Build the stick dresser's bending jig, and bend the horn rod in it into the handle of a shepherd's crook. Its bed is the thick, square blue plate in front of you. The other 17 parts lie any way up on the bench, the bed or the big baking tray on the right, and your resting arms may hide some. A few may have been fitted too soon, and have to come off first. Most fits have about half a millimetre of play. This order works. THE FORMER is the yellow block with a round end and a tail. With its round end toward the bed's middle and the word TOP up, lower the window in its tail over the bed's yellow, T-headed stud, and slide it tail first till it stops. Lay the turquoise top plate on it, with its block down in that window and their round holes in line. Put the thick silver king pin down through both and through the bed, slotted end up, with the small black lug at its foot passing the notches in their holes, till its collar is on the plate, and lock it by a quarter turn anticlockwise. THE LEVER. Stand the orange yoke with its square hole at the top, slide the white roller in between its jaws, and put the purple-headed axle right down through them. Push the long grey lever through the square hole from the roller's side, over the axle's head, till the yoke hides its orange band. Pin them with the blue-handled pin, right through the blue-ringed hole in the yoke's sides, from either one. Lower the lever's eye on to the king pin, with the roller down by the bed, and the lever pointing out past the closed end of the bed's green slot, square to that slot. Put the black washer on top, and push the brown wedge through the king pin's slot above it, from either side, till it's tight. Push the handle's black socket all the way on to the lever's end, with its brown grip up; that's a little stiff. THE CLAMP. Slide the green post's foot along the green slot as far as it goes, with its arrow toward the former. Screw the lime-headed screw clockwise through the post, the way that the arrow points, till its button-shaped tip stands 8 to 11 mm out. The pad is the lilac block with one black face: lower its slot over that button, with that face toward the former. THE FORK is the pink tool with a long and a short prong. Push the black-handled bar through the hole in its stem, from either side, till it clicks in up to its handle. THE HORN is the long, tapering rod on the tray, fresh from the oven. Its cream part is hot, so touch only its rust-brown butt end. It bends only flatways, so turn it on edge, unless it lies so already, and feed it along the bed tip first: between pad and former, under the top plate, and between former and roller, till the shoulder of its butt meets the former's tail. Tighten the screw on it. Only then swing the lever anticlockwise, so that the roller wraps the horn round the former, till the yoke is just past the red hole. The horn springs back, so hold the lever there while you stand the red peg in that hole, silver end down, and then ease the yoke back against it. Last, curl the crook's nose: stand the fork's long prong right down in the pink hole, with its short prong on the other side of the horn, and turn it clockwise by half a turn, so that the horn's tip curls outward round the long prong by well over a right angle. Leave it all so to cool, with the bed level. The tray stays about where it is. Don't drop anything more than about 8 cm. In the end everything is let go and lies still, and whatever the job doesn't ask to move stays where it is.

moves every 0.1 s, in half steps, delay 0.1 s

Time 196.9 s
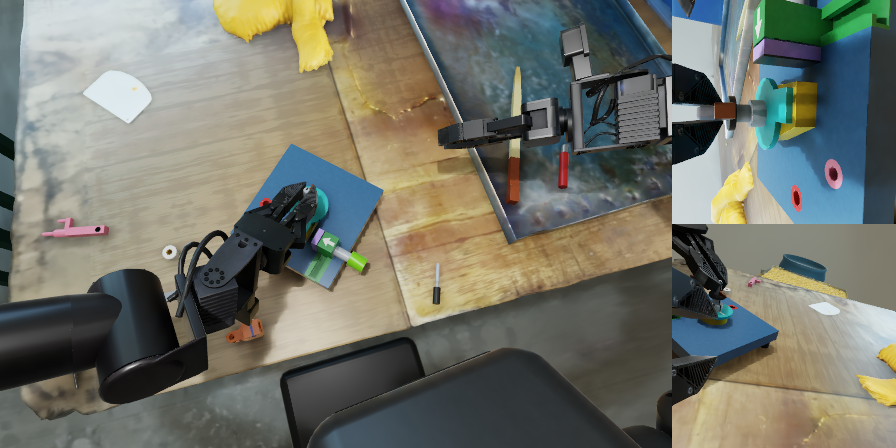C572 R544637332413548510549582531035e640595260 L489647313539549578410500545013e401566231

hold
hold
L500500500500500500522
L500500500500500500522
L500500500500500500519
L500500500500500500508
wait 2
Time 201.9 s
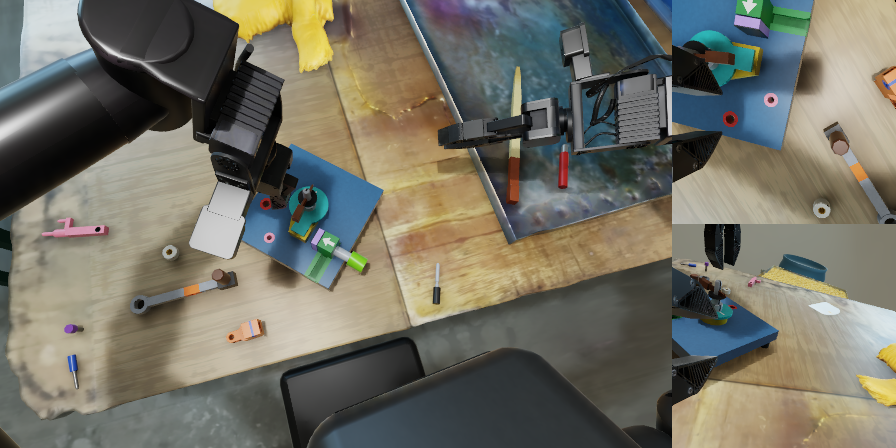C572 R544637332413548510549582531035e640595260 L475641305491599505406490532034e424565257

L556494490483516484500e536542531
L543496494489512487500e528534523
L527500498494506492500e518522512
L513502499e509510506
L504502499
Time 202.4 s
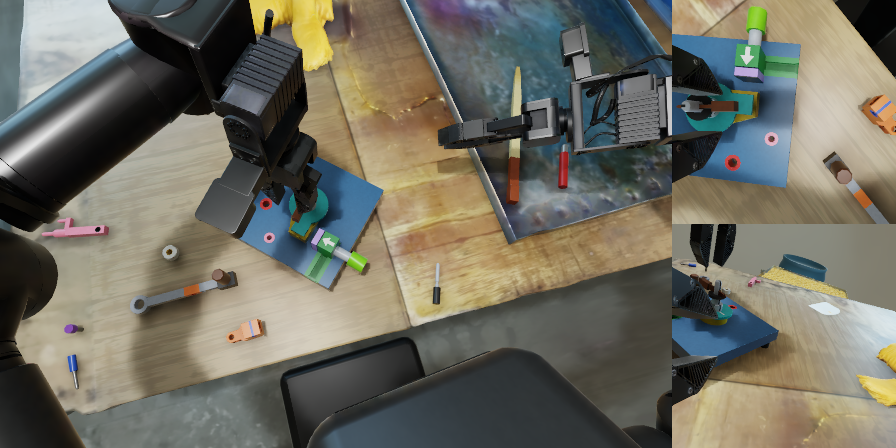C572 R544637332413548510549582531035e640595260 L483640304500600496408501540034e430572262

hold
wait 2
L504508499
L507514497
L505510497
L505510497498498500500e508486502
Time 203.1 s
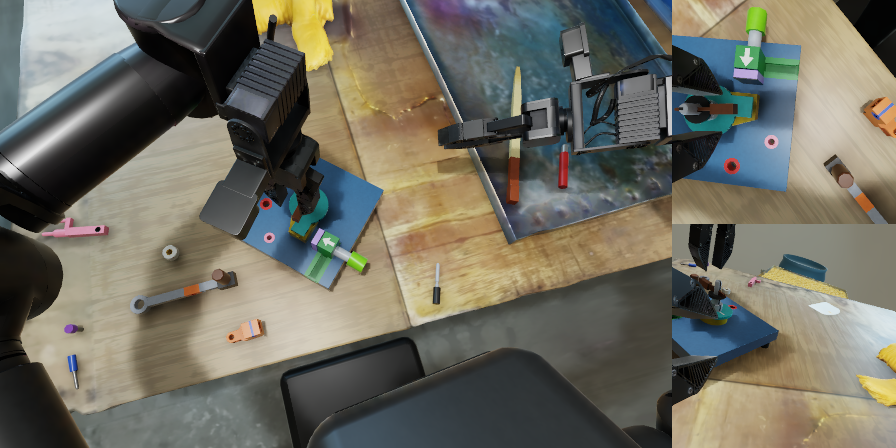C572 R544637332413548510549582531035e640595260 L484641303500600496408501540034e431573263

L506512499e508486502
L499508504
L500510500
L500512500
L500512498
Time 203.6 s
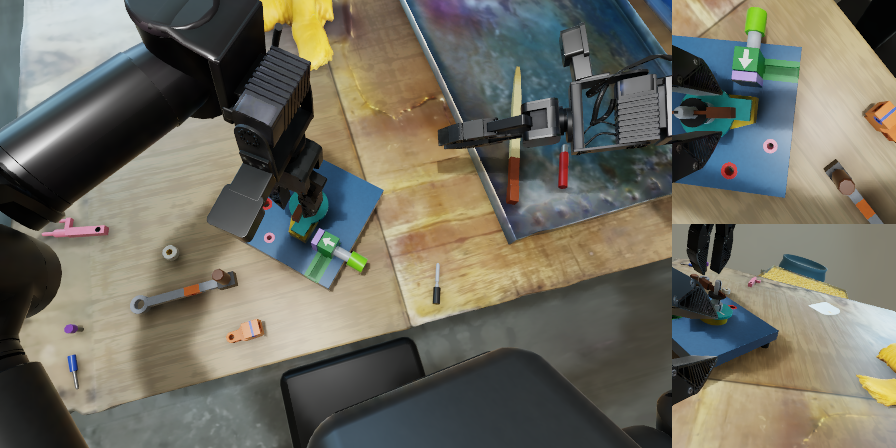C572 R544637332413548510549582531035e640595260 L485644303500600495408502539034e431573263

L500510500
L500510500
L500508500
L500508500
L500508500
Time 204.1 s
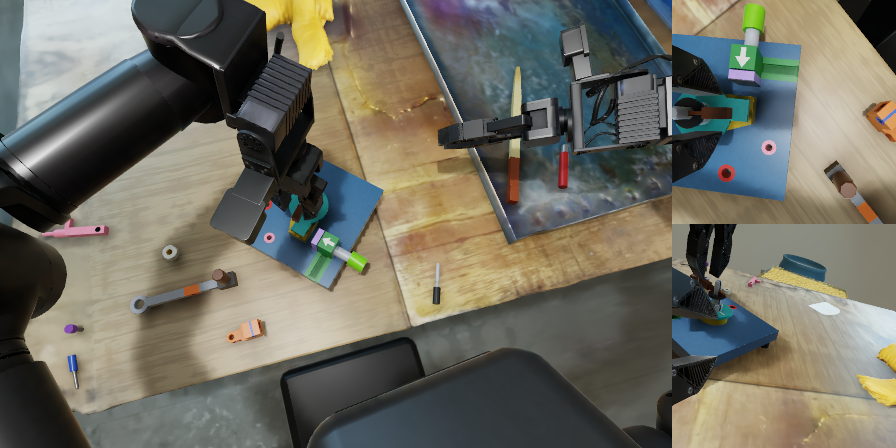C572 R544637332413548510549582531035e640595260 L485646303500600495408502539034e431574263

L500508498
L500506498
L500506500
L500506500
L500506500
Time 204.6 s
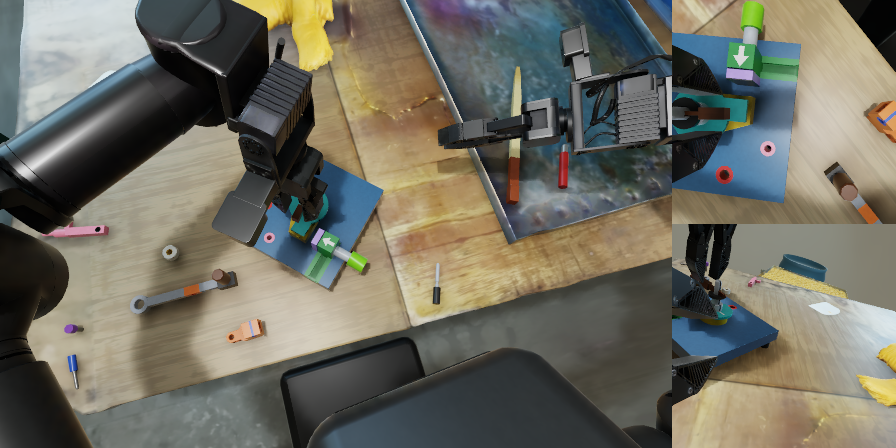C572 R544637332413548510549582531035e640595260 L485647303500600495408502539034e431575263

L498506500
L498506500
L500506500
L500506500
L500506500
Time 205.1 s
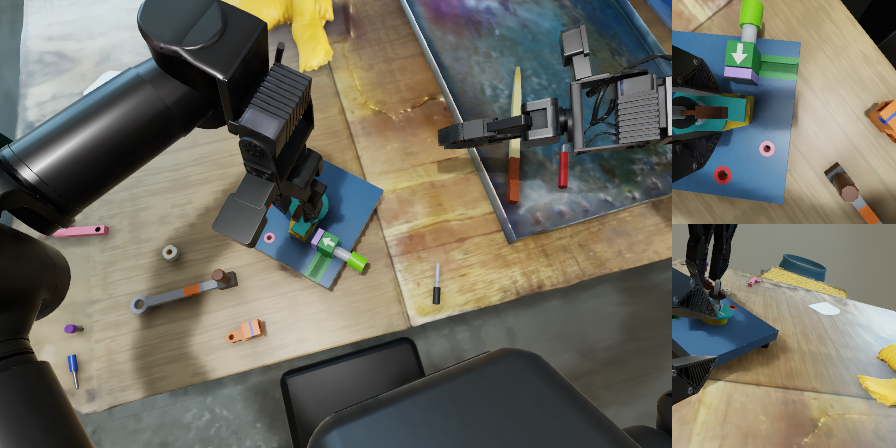C572 R544637332413548510549582531035e640595260 L485649303500600495408502539034e431576263

L500506500
hold
hold
hold
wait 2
L500500500500500502466
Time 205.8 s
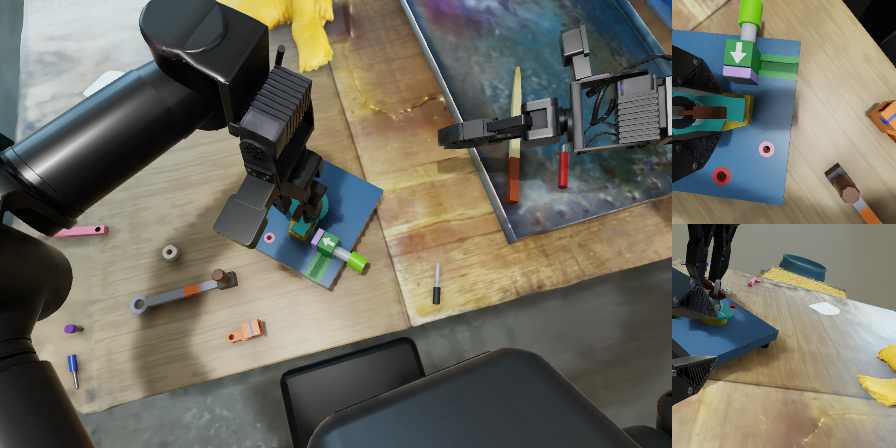C572 R544637332413548510549582531035e640595260 L485649303500600495408502539034e431576263

L500500500500500502466
L500500500500500500476
L500500500500500500490
L500500500500500500489
L500500500500500500489
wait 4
L504500499500488500490
L509500498500478500490
